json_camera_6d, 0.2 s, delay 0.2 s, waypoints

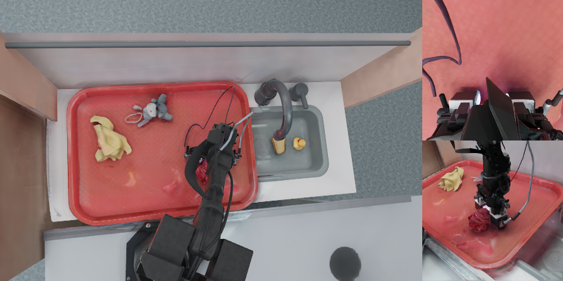R -5 45 688, -19 33 92, 98 15 15, 32. Camera 760, 16 -14 -98
{"arm": {"position": [-0.005, 0.045, 0.688], "rotation": [0.085, -0.931, 0.354, 0.979, 0.145, 0.146], "gripper": 0.032}}

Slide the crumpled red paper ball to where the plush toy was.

{"arm": {"position": [-0.005, 0.043, 0.687], "rotation": [0.084, -0.941, 0.329, 0.980, 0.137, 0.142], "gripper": 0.032}}
